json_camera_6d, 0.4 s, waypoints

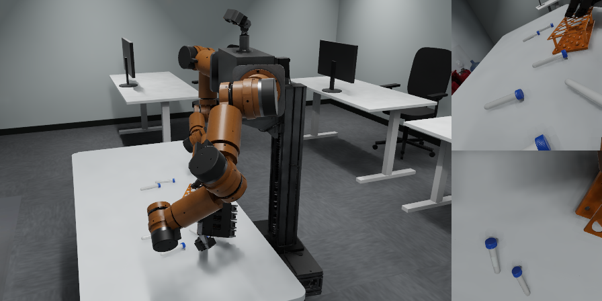R -115 162 1970, -36 87 34, 48 -15 87, 51, tips -93 -72 150, -113 -134 148, -79 -143 150, -37 -90 43, -19 -109 35. L -64 318 1590, -51 41 76, 66 -38 65, 42, tips -95 77 146, -98 119 151, -74 136 148, -37 91 42, -19 109 35. Base. Head 0 60. Camera 886, 0 -94 -34
{"right": {"position": [-0.115, 0.162, 1.970], "rotation": [-0.803, -0.474, 0.363, 0.477, -0.145, 0.867], "gripper": 0.051, "thumb": [-0.093, -0.072, 0.150], "index": [-0.113, -0.134, 0.148], "middle": [-0.079, -0.143, 0.150], "ring": [-0.037, -0.090, 0.043], "little": [-0.019, -0.109, 0.035]}, "left": {"position": [-0.064, 0.318, 1.590], "rotation": [-0.556, -0.828, 0.072, 0.658, -0.385, 0.647], "gripper": 0.042, "thumb": [-0.095, 0.077, 0.146], "index": [-0.098, 0.119, 0.151], "middle": [-0.074, 0.136, 0.148], "ring": [-0.037, 0.091, 0.042], "little": [-0.019, 0.109, 0.035]}, "base": [0.000, 0.000, 0.000], "head": [0.000, 1.045]}

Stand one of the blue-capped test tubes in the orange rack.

{"right": {"position": [-0.123, 0.162, 1.972], "rotation": [-0.811, -0.465, 0.356, 0.469, -0.151, 0.870], "gripper": 0.050, "thumb": [-0.093, -0.072, 0.151], "index": [-0.113, -0.134, 0.148], "middle": [-0.079, -0.143, 0.150], "ring": [-0.037, -0.090, 0.043], "little": [-0.019, -0.109, 0.034]}, "left": {"position": [-0.066, 0.317, 1.597], "rotation": [-0.556, -0.828, 0.072, 0.658, -0.385, 0.647], "gripper": 0.041, "thumb": [-0.095, 0.077, 0.146], "index": [-0.098, 0.118, 0.151], "middle": [-0.074, 0.136, 0.148], "ring": [-0.037, 0.091, 0.042], "little": [-0.019, 0.109, 0.034]}, "base": [0.000, 0.000, -0.001], "head": [0.000, 1.044]}
